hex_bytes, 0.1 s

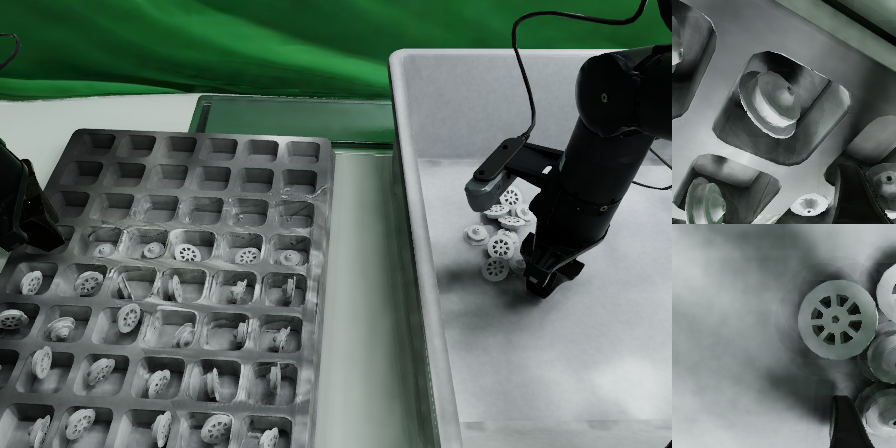R 216 482 364, -1 100 -1, 62 1 79, 34. L -293 467 404, 23 96 13, -46 -1 89, 25. Camera 509, 1 75 66, 100 -1 0

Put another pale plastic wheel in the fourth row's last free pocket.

800800800800800800AC08038028048168157FEF70
